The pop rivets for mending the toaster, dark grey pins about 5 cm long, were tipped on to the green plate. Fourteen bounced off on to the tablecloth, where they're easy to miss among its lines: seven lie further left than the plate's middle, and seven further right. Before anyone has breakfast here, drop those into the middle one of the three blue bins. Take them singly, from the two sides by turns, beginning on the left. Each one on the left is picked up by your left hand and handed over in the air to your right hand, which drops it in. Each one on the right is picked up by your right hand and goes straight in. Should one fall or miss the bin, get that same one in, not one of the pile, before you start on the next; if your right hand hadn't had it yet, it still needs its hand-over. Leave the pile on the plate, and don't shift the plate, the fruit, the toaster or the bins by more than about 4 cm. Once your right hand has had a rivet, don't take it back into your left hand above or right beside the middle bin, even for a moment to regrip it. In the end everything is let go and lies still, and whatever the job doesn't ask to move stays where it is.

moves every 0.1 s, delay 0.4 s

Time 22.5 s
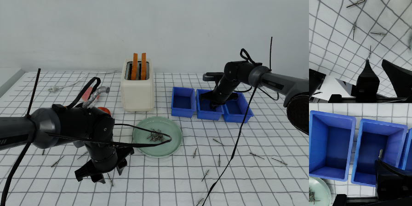C542 R568623377497596528600501507001 L477621301502600499586499551038

R501491508505499499500 L498502501
R501494505503499499500
R501496503
R500497501
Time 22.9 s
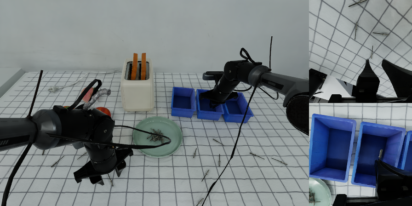C542 R568622379497595530600501507001 L476622300500600498586501552038

R500498500
hold
hold
R500498500500500500520
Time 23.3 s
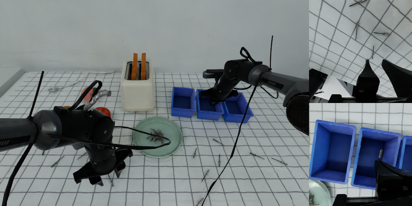C542 R568621380498595532600500507001 L476622300500600498586501552038

R500498500500500500520
R501487497501498500512
R502476494502497500500
R510457480502491498500
R517445466500485497500
